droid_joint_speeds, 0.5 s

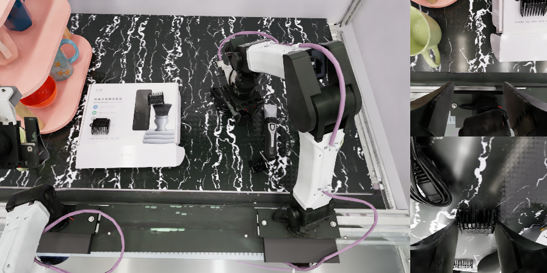R joints 20 118 78 -48 0 -4, 325 -183 13, 5 3 -100, 43 -90 0, 45. L joints 22 32 48 -73 11 18, 119 329 176, 57 1 -82, 1 -100 0, 64. Camera -103 -67 724, 45 0 -90, 2 -100 1

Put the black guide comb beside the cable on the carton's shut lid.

[0.27, -0.11, 0.30, -0.32, 0.03, 0.20, 1.00, 0.00, 0.00, 0.00, 0.00, 0.00, 0.00, 0.25]
